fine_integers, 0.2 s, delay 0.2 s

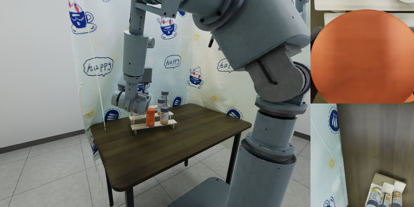R 378 -385 530, 30 4 -95, -95 4 -30, 88. L 446 217 223, 15 -4 -99, -23 -97 0, 51. Camera -303 570 430, 81 -51 -30, -54 -84 0
37829,-38483,52999,-20078,20711,-2663,8782,44618,21721,22273,30924,-3575,2371,5069

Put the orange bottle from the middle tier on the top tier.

37830,-38482,53005,-20075,20720,-2682,8697,46996,22490,22778,30904,-3533,2423,4218
